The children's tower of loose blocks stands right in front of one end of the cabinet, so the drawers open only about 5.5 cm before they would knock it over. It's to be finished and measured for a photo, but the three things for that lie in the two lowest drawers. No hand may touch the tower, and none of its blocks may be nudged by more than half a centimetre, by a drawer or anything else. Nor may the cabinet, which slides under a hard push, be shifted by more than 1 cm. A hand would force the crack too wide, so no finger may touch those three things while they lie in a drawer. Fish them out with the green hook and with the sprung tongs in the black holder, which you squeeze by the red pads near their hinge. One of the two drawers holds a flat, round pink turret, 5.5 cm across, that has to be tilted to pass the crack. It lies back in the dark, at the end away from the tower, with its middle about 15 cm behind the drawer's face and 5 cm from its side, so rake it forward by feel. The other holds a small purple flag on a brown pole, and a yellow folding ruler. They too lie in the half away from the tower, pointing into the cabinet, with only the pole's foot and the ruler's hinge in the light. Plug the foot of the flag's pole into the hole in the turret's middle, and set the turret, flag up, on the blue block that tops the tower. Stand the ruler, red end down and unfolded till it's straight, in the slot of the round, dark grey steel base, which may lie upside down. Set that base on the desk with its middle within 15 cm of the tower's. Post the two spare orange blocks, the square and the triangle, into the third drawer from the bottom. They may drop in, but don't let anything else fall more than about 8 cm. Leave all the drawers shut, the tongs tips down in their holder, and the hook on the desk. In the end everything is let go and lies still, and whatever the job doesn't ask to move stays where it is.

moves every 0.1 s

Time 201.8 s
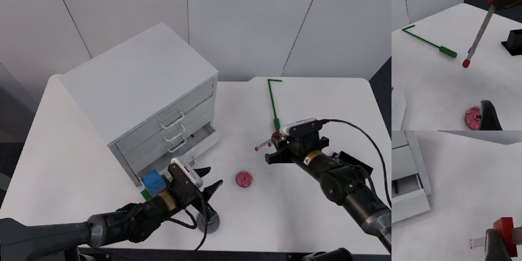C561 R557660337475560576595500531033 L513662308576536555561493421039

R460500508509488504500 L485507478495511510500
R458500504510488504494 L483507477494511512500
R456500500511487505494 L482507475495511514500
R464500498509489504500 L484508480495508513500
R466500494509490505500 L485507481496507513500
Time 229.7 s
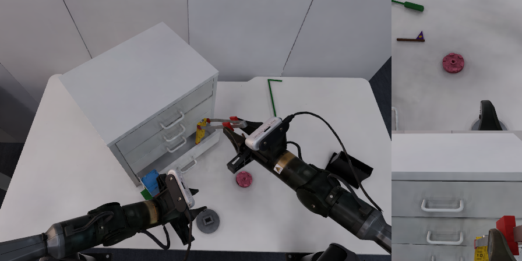C561 R522633330436522574576500565029 L504665294572560534543501410039

R524501475 L516524522499496502500
R527506476499502499500 L518523526500496501500
R529510477499503498500 L519523528500495500500
R528511478499503498500 L519522528500495499500
R527515481498503498500 L519523528501496498500
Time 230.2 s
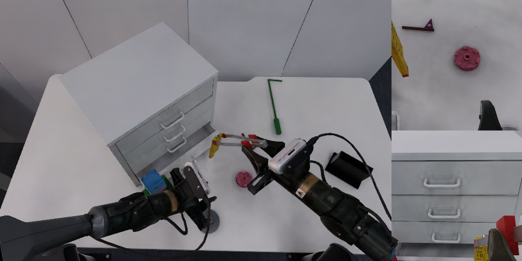C561 R532636319438523575577500564029 L511677304567564537548501412039

R526519483498504498500 L519523527501496498500
R524520486498503498500 L518521525501496498500
R518514491498503498500 L513513519501497498500
R515511493 L510509517501497497500
R513510494499502499500 L509508516501498497500
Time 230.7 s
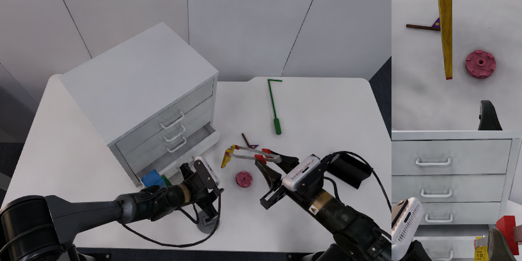C561 R540641313441525577579499561029 L517686311566564540551501414039

R512510495 L509508515501498498500
R511510496499502499500 L508507513
R509508497 L506505511
R508506498 L505503510501498498500
R508505498 L505503509501498498500
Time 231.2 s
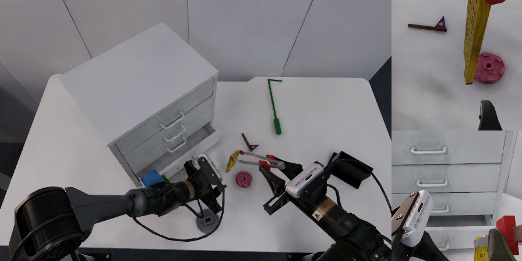C561 R542645311443526578580499559029 L519690315566564540552501415039

R508505498499501500500 L505502509501499498500
R508505498 L504503509501498498500
R506504498 L503501508501498498500
R505503499 L503499506
R504501500 L502497505
